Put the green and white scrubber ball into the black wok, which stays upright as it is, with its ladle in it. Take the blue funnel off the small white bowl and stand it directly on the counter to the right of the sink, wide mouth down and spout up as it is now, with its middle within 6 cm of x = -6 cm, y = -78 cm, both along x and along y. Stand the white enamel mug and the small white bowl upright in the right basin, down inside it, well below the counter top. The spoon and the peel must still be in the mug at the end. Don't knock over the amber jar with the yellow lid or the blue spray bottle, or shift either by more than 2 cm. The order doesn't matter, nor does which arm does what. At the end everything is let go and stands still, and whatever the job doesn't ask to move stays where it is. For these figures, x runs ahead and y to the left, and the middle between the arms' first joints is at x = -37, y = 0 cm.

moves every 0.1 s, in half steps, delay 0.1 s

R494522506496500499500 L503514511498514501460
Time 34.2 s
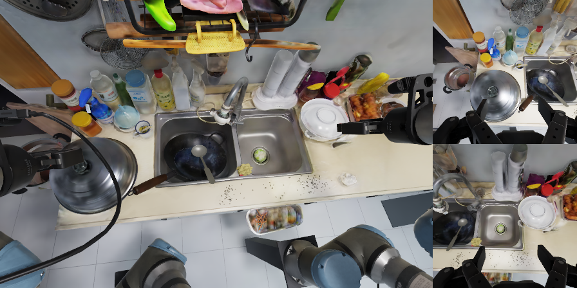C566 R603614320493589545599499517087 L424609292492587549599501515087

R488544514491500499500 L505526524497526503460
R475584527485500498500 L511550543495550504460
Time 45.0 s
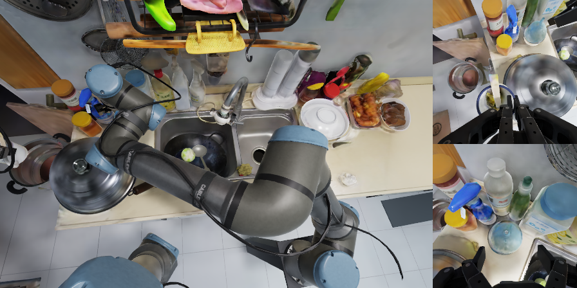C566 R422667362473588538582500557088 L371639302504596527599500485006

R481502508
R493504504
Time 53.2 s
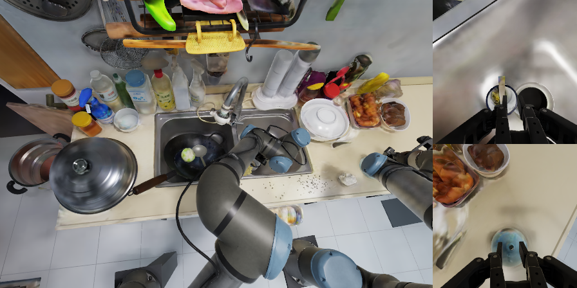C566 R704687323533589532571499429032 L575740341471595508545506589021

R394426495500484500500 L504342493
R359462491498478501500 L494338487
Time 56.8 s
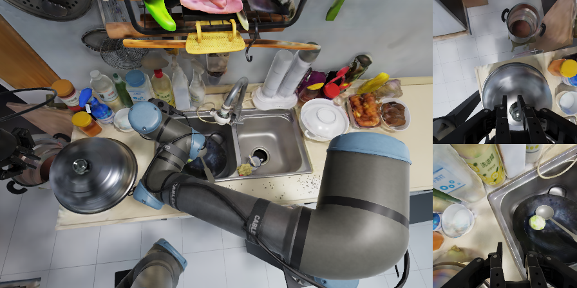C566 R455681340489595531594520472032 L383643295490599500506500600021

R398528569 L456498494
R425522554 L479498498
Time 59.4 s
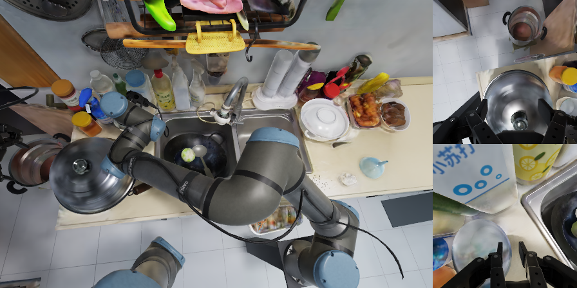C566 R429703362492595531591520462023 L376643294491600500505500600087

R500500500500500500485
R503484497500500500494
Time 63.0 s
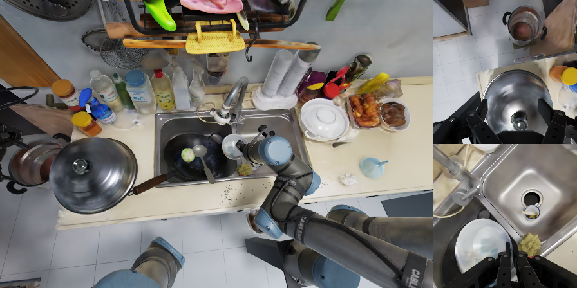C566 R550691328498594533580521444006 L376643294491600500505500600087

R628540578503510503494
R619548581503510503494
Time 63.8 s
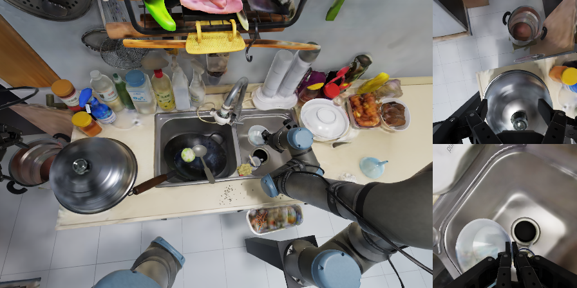C566 R581721353498593536574526437006 L376643294491600500505500600087

R495618516
R497598511
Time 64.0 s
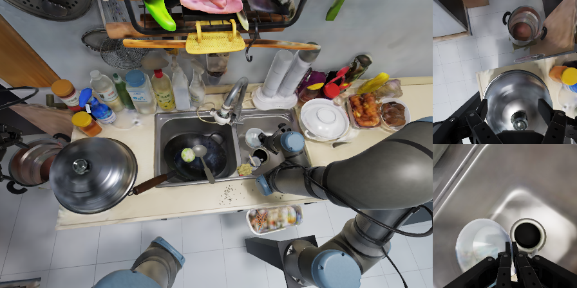C566 R580734355498593536573526437006 L376643294491600500505500600087

R497570505
R499558502
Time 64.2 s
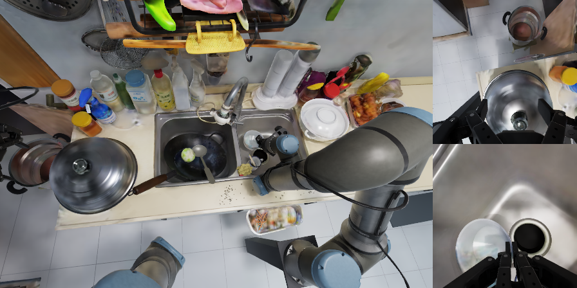C566 R580742356498593536573526437006 L376643294491600500505500600087

R502540499
R501532498
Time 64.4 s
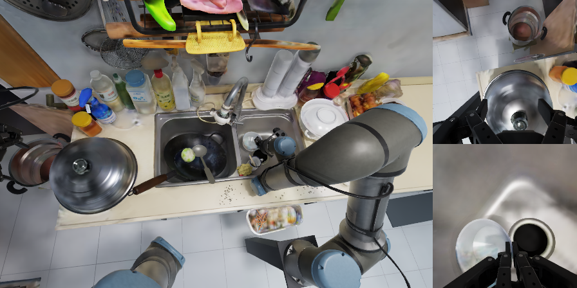C566 R580747356498593536573526437006 L376643294491600500505500600087

R501518498
R501508498
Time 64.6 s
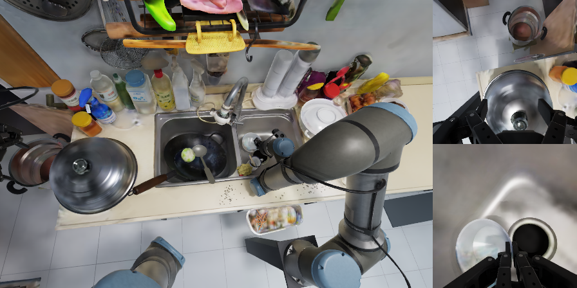C566 R580749356498593536573526437006 L376643294491600500505500600087

hold
hold
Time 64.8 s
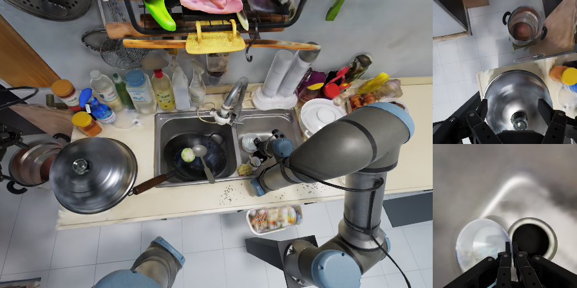C566 R580750356498593536573526437006 L376643294491600500505500600087

R502500499500500500540
R502500499500500500540
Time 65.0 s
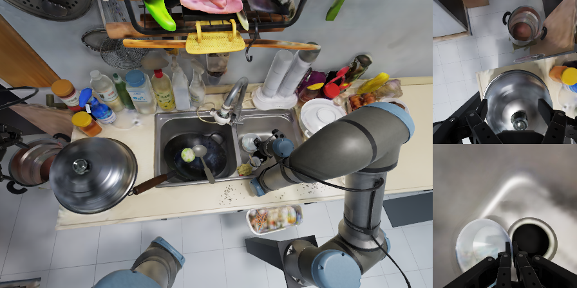C566 R580750356498593536573526437006 L376643294491600500505500600087

R501478491500500500540
R503458482500500500540
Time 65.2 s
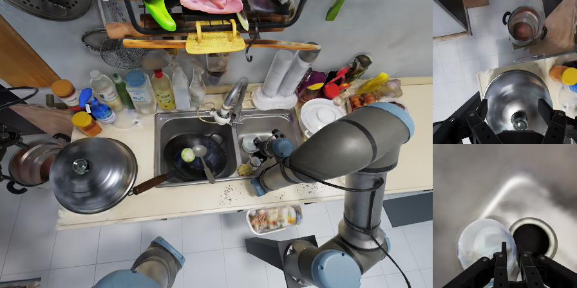C566 R580749356498593536573526437024 L376643294491600500505500600087

R506420471500500500540
R510400465500500500540
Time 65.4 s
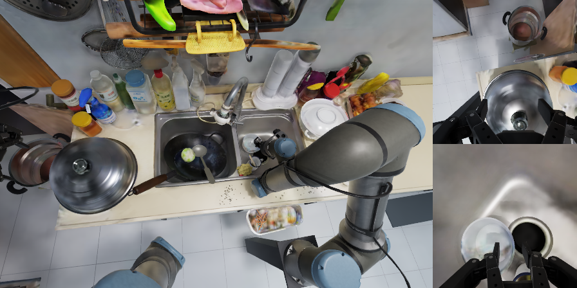C566 R580745354498593536573526437048 L376643294491600500505500600087

R520374463500500500534
R528366462500500500522
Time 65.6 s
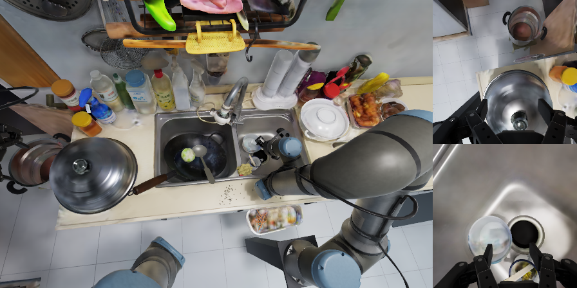C566 R581735351498593536573526437072 L376643294491600500505500600087

R535360462500500500510
R539360463
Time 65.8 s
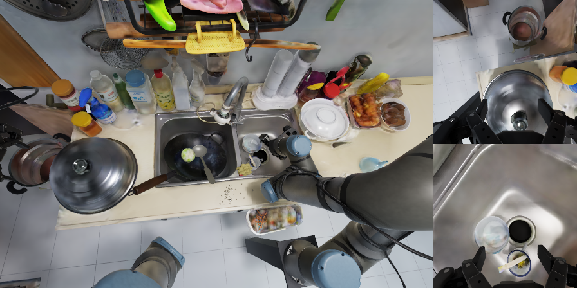C566 R584723348498593536573525437088 L376643294491600500505500600087

R538372467
R535384471
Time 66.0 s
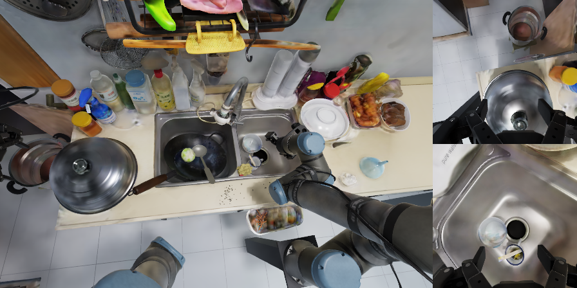C566 R587710344498593536573525437088 L376643294491600500505500600087

R526410475
R519426482
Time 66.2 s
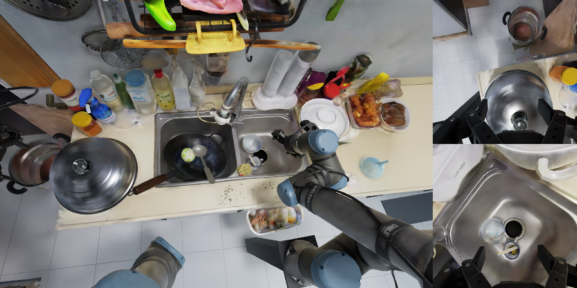C566 R590700341498593536573525437088 L376643294491600500505500600087

R512462490
R506482498
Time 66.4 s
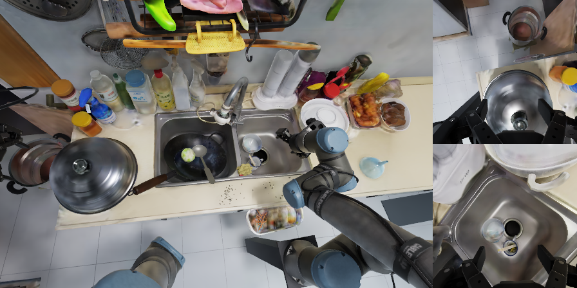C566 R592694340498593536573526437088 L376643294491600500505500600087

hold
hold
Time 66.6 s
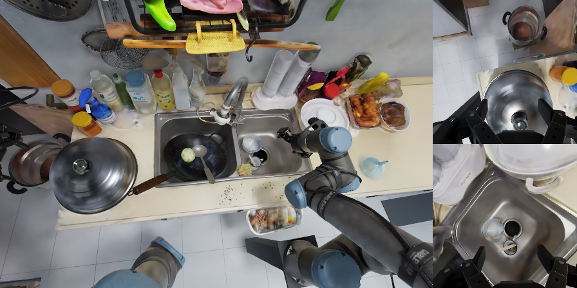C566 R592693340498593536573526437088 L376643294491600500505500600087

hold
hold
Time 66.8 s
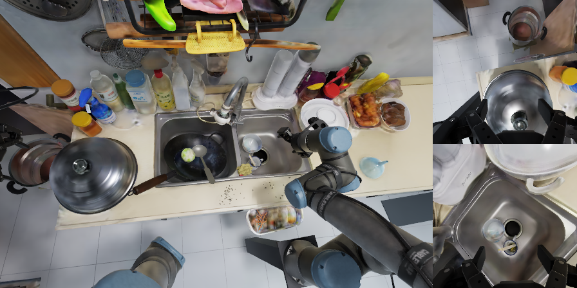C566 R592693340498593536573526437088 L376643294491600500505500600087

hold
hold
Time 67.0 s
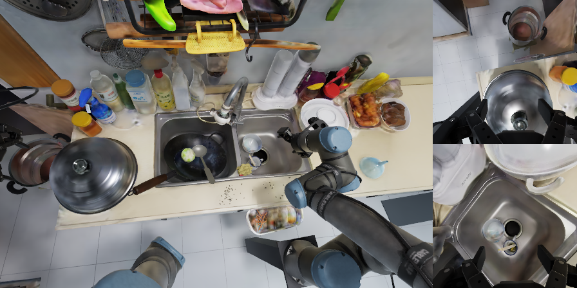C566 R592693340498593536573526437088 L376643294491600500505500600087

hold
hold
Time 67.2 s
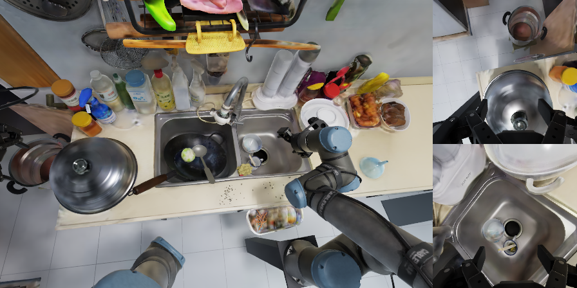C566 R592693340498593536573526437088 L376643294491600500505500600087

hold
hold
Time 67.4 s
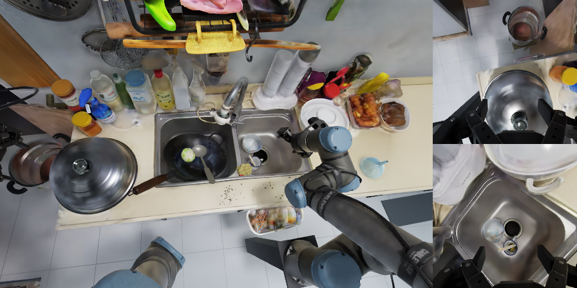C566 R592693340498593536573526437088 L376643294491600500505500600087

hold
hold
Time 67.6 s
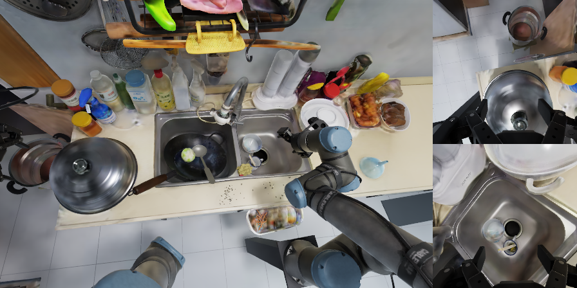C566 R592693340498593536573526437088 L376643294491600500505500600087

done
